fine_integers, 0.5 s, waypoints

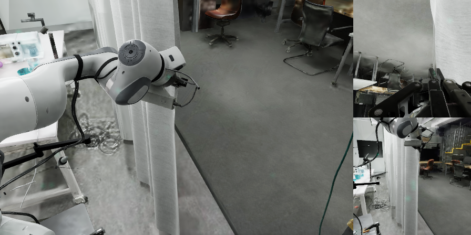R 638 180 541, 63 40 -67, -53 85 1, 3. Camera 201 -496 1027, 42 66 -62, 84 -54 0
63795,18023,54146,-6328,22325,2963,325

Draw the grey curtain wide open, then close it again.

61820,8936,54314,-6407,21942,2961,38
